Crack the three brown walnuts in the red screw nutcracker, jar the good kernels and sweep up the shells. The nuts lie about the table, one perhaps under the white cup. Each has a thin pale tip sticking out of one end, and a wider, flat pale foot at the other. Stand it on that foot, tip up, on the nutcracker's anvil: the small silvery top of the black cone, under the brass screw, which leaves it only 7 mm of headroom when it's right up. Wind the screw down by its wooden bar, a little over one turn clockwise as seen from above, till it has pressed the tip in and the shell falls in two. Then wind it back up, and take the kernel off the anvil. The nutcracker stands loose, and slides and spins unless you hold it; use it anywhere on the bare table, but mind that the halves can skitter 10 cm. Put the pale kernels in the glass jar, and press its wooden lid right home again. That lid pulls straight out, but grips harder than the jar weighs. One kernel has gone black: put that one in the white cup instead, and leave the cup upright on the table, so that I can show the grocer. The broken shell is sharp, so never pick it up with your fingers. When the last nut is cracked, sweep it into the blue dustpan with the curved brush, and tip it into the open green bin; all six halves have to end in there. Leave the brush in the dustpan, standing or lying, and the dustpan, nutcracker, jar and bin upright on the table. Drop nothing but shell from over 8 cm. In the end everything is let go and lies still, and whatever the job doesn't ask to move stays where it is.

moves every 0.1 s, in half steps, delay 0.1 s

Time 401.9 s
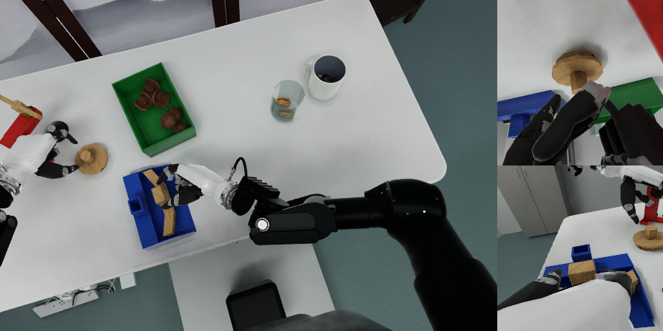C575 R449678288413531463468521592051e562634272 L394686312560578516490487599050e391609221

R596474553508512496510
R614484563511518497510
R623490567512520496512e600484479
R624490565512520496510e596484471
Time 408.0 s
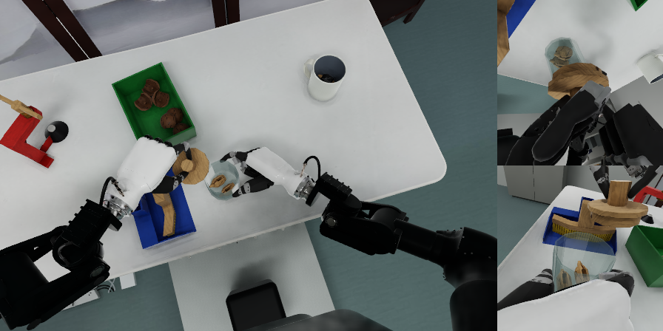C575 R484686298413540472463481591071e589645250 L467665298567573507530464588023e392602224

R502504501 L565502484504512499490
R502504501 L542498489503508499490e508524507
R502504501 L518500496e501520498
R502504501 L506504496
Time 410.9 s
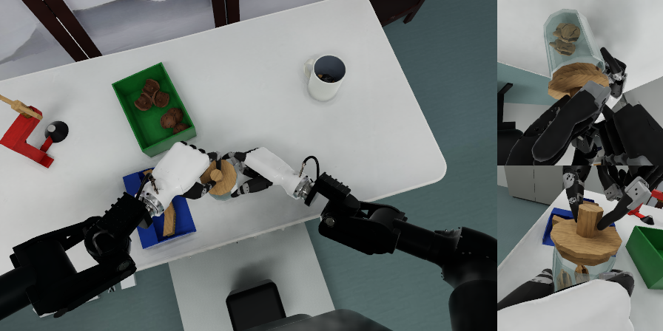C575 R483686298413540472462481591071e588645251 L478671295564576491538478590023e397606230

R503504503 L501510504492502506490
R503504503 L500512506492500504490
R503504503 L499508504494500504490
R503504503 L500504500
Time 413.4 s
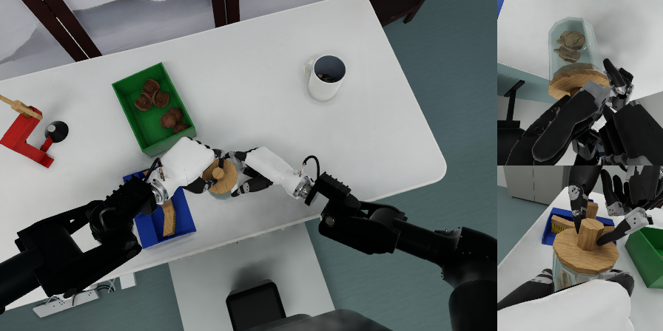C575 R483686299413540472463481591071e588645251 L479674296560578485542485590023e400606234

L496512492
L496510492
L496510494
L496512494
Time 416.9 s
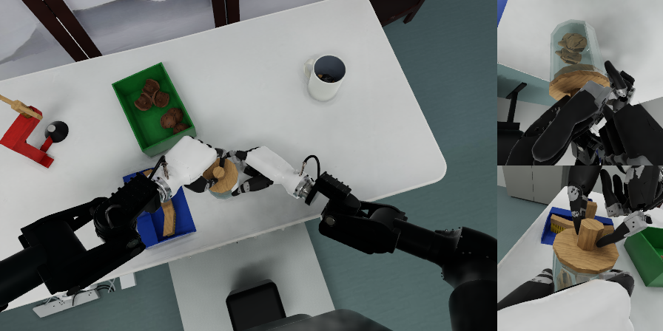C575 R483686299412540473463481591071e588645251 L479675297557580483544488589023e401605235

R499504496 L495516490
R499504496 L495516490
R499504496 L495516490
R499504496 L495516490
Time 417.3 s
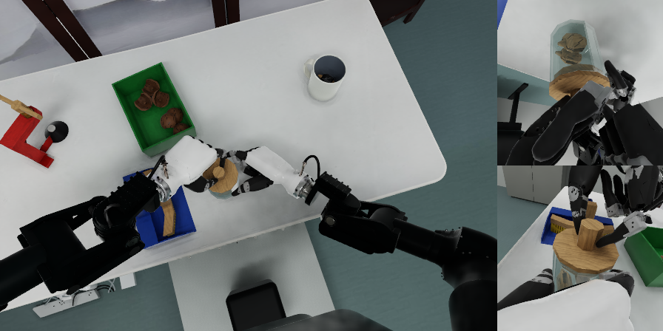C575 R483686299412540473463481591071e588645251 L479675297557580482545487588023e401605235

R499504496 L495516490
R499504496 L495516490
R499504496 L495516490
R499504496 L495516490
R499504496 L495516490
R499504496 L495516490
R499504496 L495516490
R499504496 L494510492494500504490
R499504496 L496504494496500507490
R501504498 L497500495496500507490
R501504498 L499494497
L500490500499500504490
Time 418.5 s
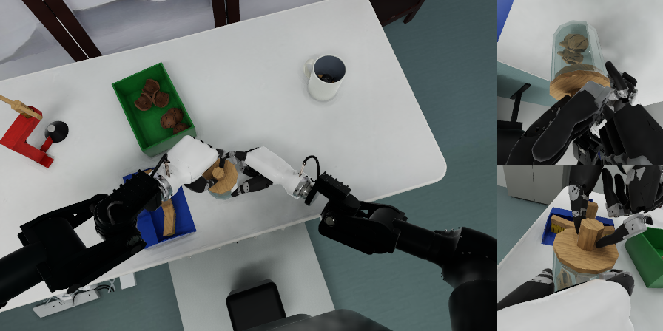C575 R483686298413540472463481591070e588645251 L479675296554582480545492589023e402603236

L501484503
R503504503 L503486505
R505504504 L504488508
R505504504 L504488508
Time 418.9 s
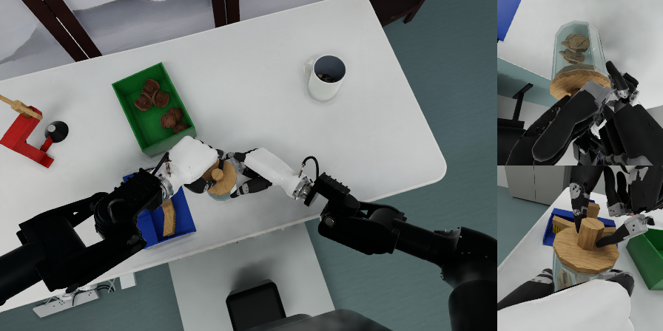C575 R483686298413540472462481591070e588645251 L478674296552583479545494589023e402602236

R505504504 L504488506
R505504504 L504490506
R505504504 L504490508
R505504504 L503490505
R505504504 L503492505
R504504501 L501496503
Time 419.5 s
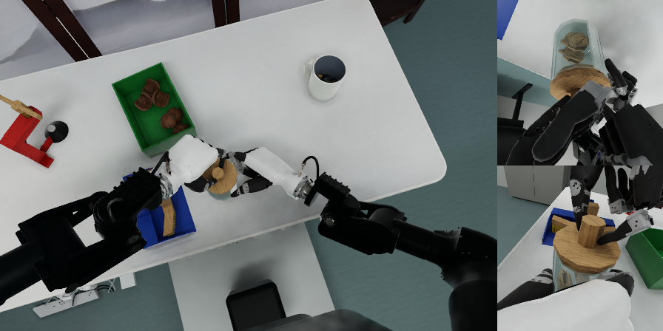C575 R483686298413540472463481591070e588645251 L479673296553582480545493589023e402602236

R504504501
R504504501
R502504501
R502504501
R502504501
R502504501
R502504501
R502504501
R502504501
R502504501 L499502502495500509490
R502504501 L499504502490500518490
R502504501 L499504502494500513490
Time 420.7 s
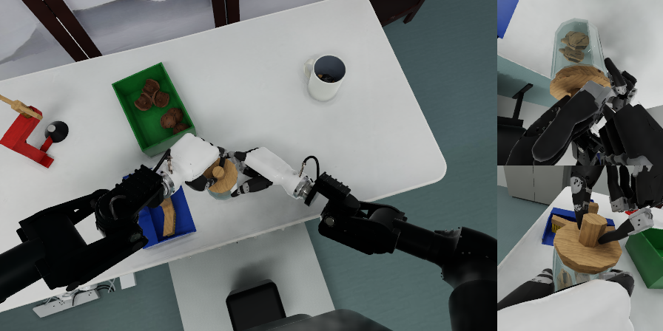C575 R483686298413540472463481591070e588645251 L479673296549584477546498589023e403601237

R502504501
R502504501 L496502501
R502504501 L496502501
R502504501 L496504501
R502504501 L496504501
R502504501 L496502501
L496502499
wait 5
L498504499
L497508501
L498514499
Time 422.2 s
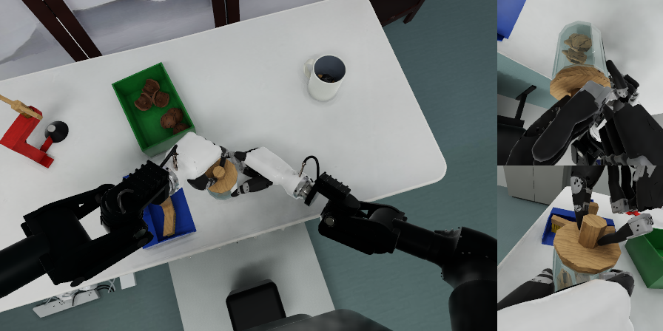C575 R483686298413540472463481591070e588645251 L479673297547585477546499589023e404600238

L498518499
L498516499
R501504498 L496518494
R501502496 L492524491
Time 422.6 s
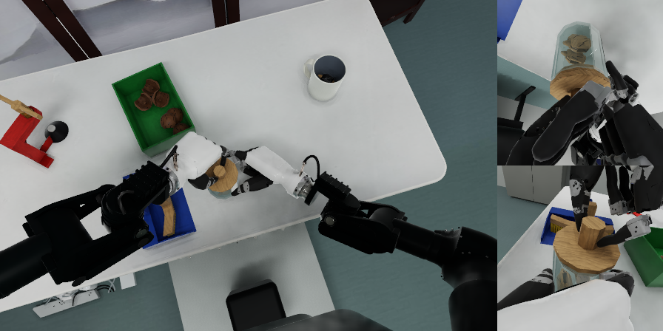C575 R483686299412540473464481591070e588645251 L479674297548585478546497589023e404601238

R499502496 L493524489
R500504494 L493522489
R500504494 L493520489494500504490
R500502494 L493520489494500504490
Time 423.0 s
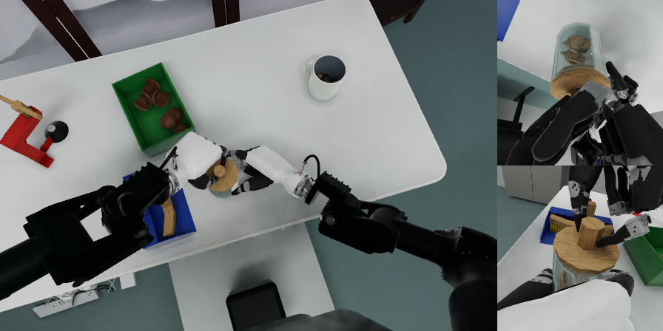C575 R484686299412540473464481591070e588645251 L479674297548585478546497589023e404601238

R500502494 L493520489495500503490
R500504494 L493520489
R500504494 L493520489
R500502494 L493520489495500503490
R500502494 L493520489495500503490
R500504494 L493520489494500504490
R500504494 L493520489494500504490
R498502493 L493520489
R498502493 L493518489
R500504494 L493518489
R500504494 L493518489
R498502493 L494522487497492503490
R498502493 L492524487497484503490
R500504494 L492524485495504503490
R500504494 L492526485493528502490
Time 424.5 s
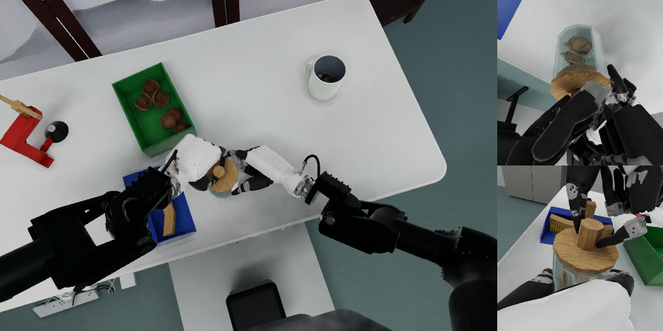C575 R484686299412540473464481591070e588645251 L479675297549585481542496591023e404602238

R498502493 L492526485492512504490
R498502493 L492524485494490504490
R500504494 L492524485494490504490
R500504494 L492524485492496504490
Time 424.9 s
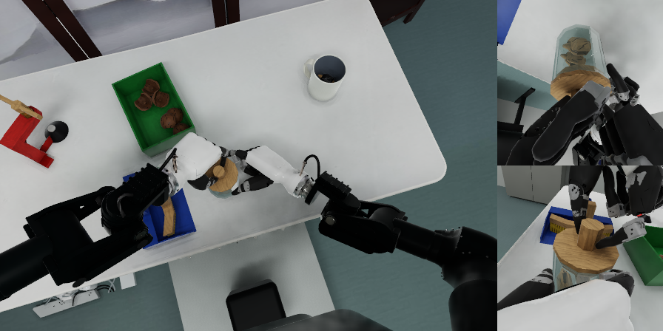C575 R484686299412540473464481591070e588645251 L479675297548585479546496588023e404602238

R498502493 L492524485492500504490
R498502493 L492524485494500504490
R500504494 L492524485494500504490
R500504494 L492524485492500504490
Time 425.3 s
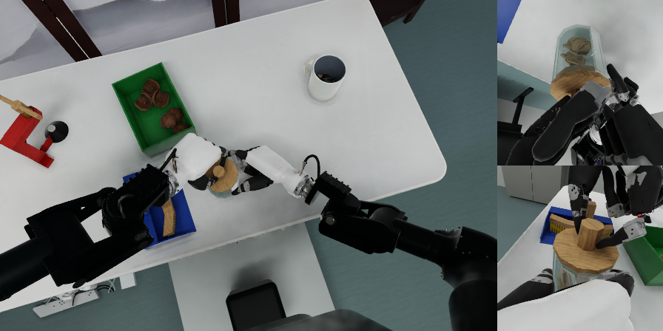C575 R484686299412540473464481591070e588645251 L479675297548585479546496589023e404602238

R498502493 L492524485492500504490
R498502493 L492524485492500504490
R500504494 L492524485494500504490
R500504494 L492524485494500504490
R498502493 L492524485492500504490
R498502493 L492524485492500504490
R500504494 L492524485492500504490
R500504494 L495514490492500504490
R498502493 L497504495494500504490
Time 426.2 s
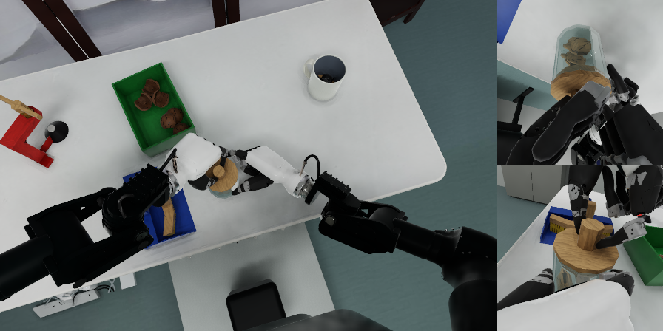C575 R484686299412540473464481591070e588645251 L479675297548585479545497589023e404602238

R498502493501498498528 L497506495
R500504494501498498528 L497506495
R499502496500498500516 L499506496
R497496497501500503505 L502506494
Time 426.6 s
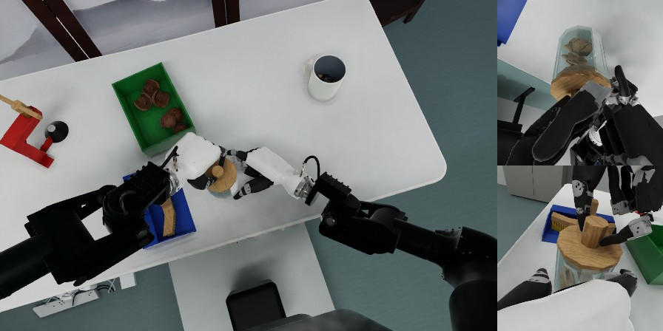C575 R484687299413542473463482591088e589645251 L478675297547586478545498589023e405601239

R496492501 L502506494
R496492501 L502506494
R497492501 L502504494
R515494507 L502504494
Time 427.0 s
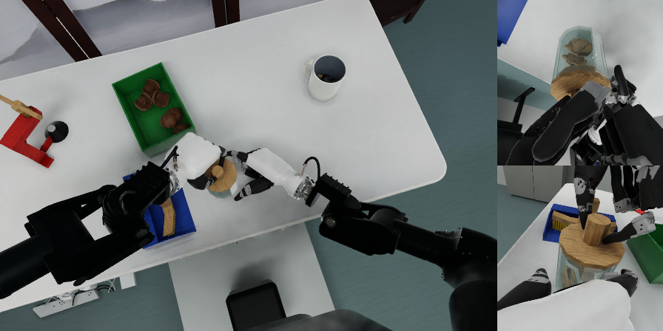C575 R484688298413541473463482591090e589645250 L478675297547586478545499589023e405601239

R532494513 L502504494
R559496520 L502508494
R574494525 L500510494
R578478526 L501514492
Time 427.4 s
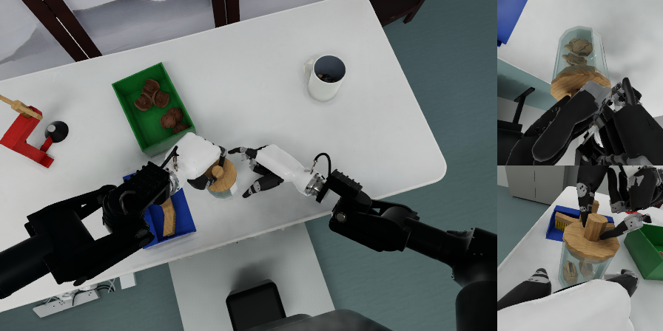C575 R491686300413540472462481591090e593642250 L478675297547586478545499589023e405601239

R572460524 L499516489
R553466518 L497516489
R536480512 L497514491
R519492506 L497514491
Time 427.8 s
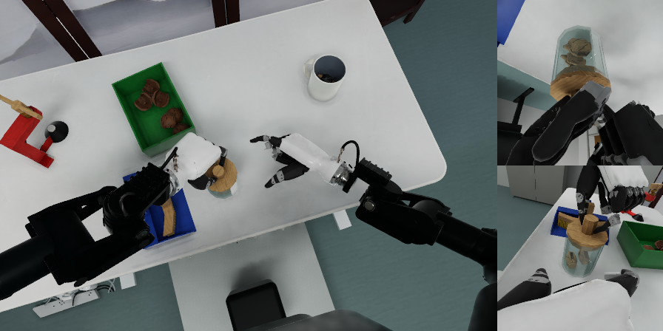C575 R503679304413540472463481591090e602636249 L478675297547586479545497589023e405602238

R511498506 L497514491
R505500504 L497514491
R503500503 L497514491
R503500503 L497514491
R503500503 L497514489
R503500503 L497514489
L497514491
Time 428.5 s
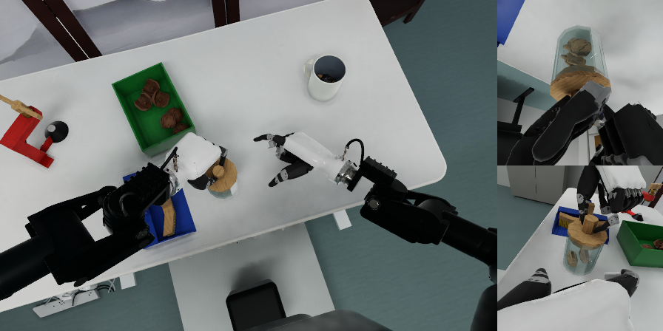C575 R504678304413541473463481591090e603635249 L478675297547586479545497589023e405602238

L497514491
L497514491
L497514491
L497514489
L497514489
L498510493
L497506495
L497508495496500501533
L497508495496500501533
L501504496498502499518
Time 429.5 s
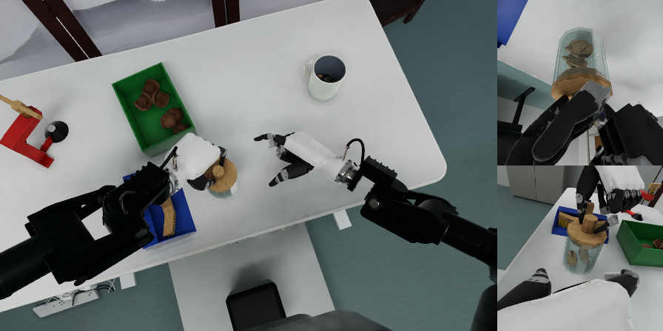C575 R504678305413541473463481591090e603635249 L478676298547586478545498589036e405602239

L503506492498502499505
L503506492
L503506492
L501506492
L501484492
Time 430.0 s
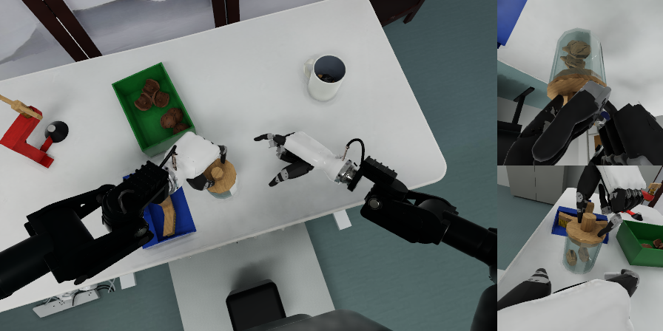C575 R504678305413541473463481591090e603635249 L478676298547585478545498589044e404601238

L503464492
L491426501
L478400503
L459394503
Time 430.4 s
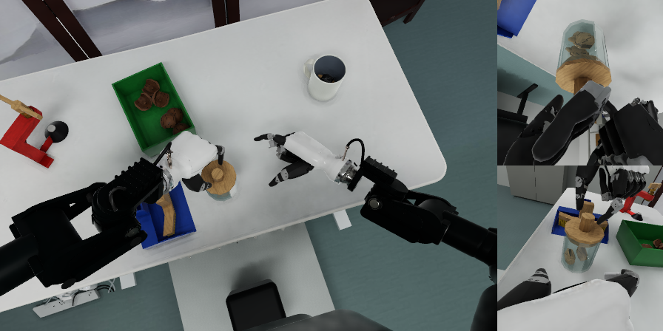C575 R504678305413541473463481591090e603635249 L476668296547585475545501589045e402596236

L448396499
L457422502
L475448504
L493474502
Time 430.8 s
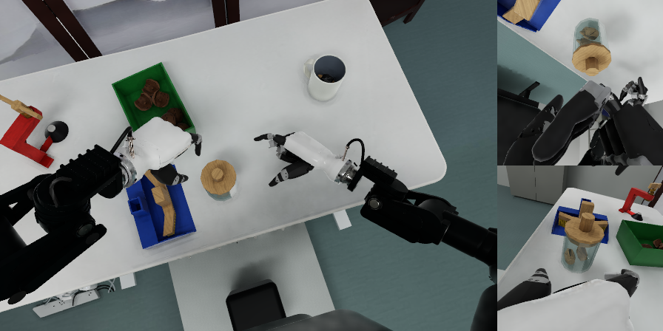C575 R504678305413541473463481591090e603635249 L467651295546585476545501589045e397587229

L501486503
L504492501
L506492502
L506492502
L506492502
L504494501
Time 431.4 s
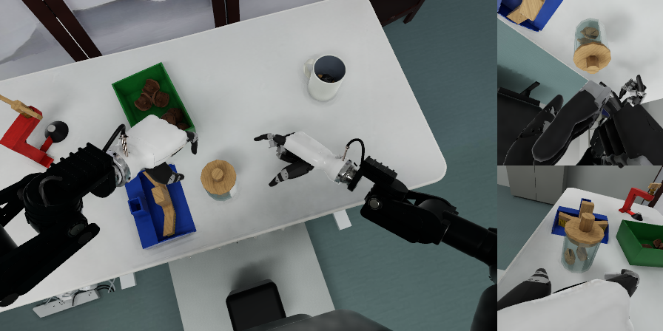C575 R504678305413541473463481591090e603635249 L466650295547585476545500589045e396586228

L502496501
hold
hold
hold
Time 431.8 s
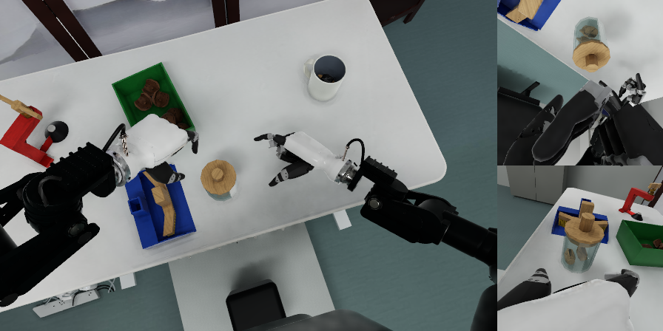C575 R504678305413541473463481591090e603635249 L467649295547585477545499589045e396586228

hold
hold
hold
hold
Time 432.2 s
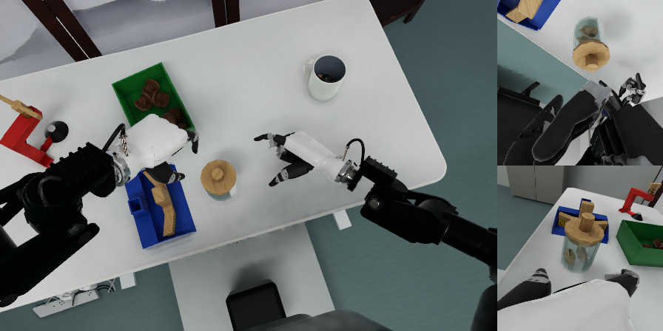C575 R504678305413541473463481591090e603635249 L467649295547585477545499589045e396586228

hold
hold
hold
hold
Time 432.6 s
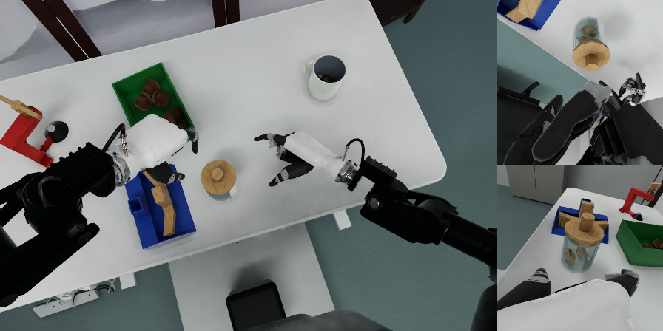C575 R504678305413541473463481591090e603635249 L467649295547585477545499589045e396586228

done
